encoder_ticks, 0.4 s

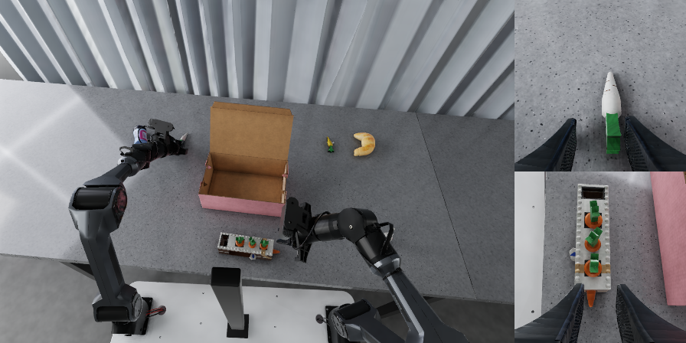R joints 22 62 -51 33 64 -72, 171 -107 144, 13 60 -79, 99 -13 7, 24. L joints 3 124 -81 -79 14 89, 567 267 18, 77 -19 -61, -25 -97 -2, 37. Camera -100 -31 834, 56 -1 -83, 3 -100 3
2300,2757,1473,2421,2782,1231,24,2079,3456,1124,1150,2212,3059,37

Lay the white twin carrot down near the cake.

2300,2757,1473,2421,2782,1231,24,2079,3464,1122,1142,2230,3073,0
